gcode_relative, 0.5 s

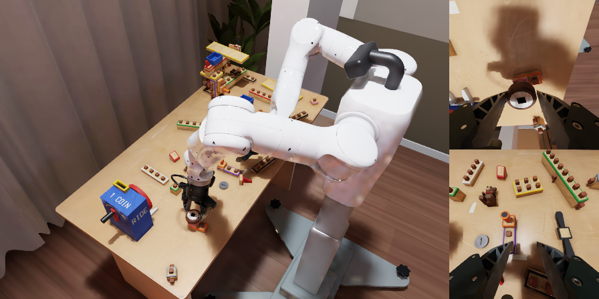R 387 17 65, 51 5 -86, 8 -100 -1, 44. L 373 339 63, 1 26 -97, -100 4 0, 51. Camera -79 816 1036, 39 -58 -71, -83 -56 0

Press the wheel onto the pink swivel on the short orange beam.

T1 G91 G1 X0.0 Y0.0 Z0.0 A0.0 B0.0 C0.0 S44.9
T2 G91 G1 X0.3 Y-0.2 Z-5.1 A0.0 B0.0 C0.0 S10.1
